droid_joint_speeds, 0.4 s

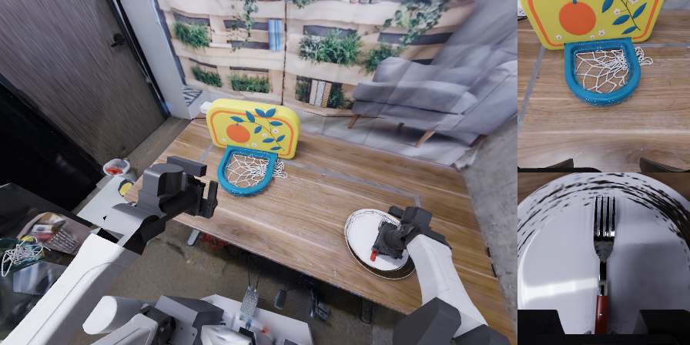R joints -12 130 104 -46 0 0, 458 -350 24, 30 -6 -95, -22 -98 0, 22. L joints 0 72 72 -41 1 -1, 340 246 240, 76 -2 -65, 0 -100 2, 74. Camera 150 1 750, 55 20 -81, 34 -94 0

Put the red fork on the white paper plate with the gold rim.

[0.00, -0.34, 0.06, -0.43, 0.01, 0.02, 0.00, 0.00, 0.00, 0.00, 0.00, 0.00, 0.00, 0.00]
